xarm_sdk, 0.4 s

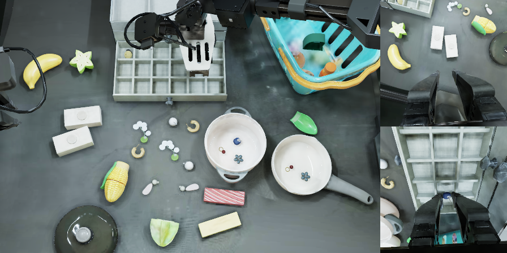R 199 -26 44, 0 1 -100, 100 2 0, 14. L 43 295 136, 15 -44 -89, -95 -30 -1, 20. Camera -254 -2 850, 36 -1 -93, 0 -100 1
right.set_servo_cartesian([198.9, -25.8, 44.3, -179.9, -0.5, 91.4])
right.set_gripper_position(188)
left.set_servo_cartesian([42.5, 294.9, 136.1, -179.6, -27.7, -72.4])
left.set_gripper_position(267)

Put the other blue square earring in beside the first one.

right.set_servo_cartesian([198.0, -27.9, 34.6, -179.4, 0.4, 91.4])
right.set_gripper_position(360)
left.set_servo_cartesian([42.5, 295.0, 136.0, -179.6, -27.7, -72.5])
left.set_gripper_position(268)
